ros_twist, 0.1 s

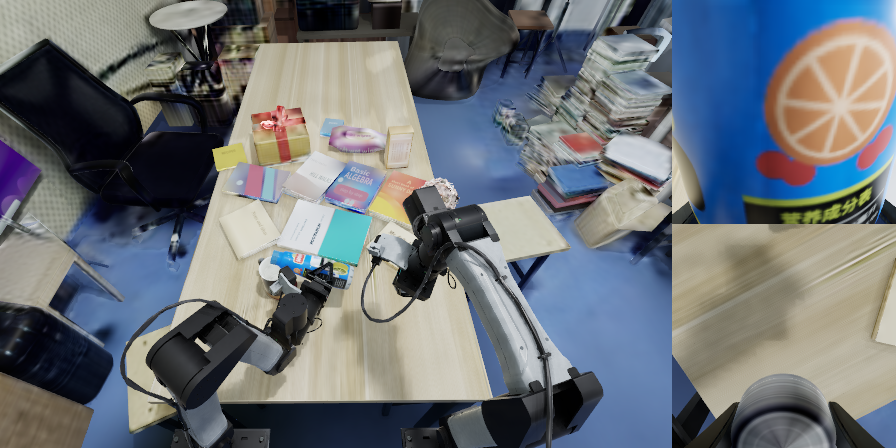R 262 -149 257, 16 18 -97, 89 -45 6, 41. L 365 22 126, 91 -39 -14, 4 -25 97, 62. Camera -83 -16 877, 63 1 -78, 0 -100 -2

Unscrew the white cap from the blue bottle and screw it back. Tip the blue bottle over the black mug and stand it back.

right_twist: {linear: {x: 0.000, y: 0.000, z: 0.000}, angular: {x: 0.00, y: 0.00, z: 0.00}}
right_gripper: {position: 0.000}
left_twist: {linear: {x: -0.020, y: -0.002, z: -0.012}, angular: {x: 1.06, y: -0.20, z: -0.01}}
left_gripper: {position: 0.022}
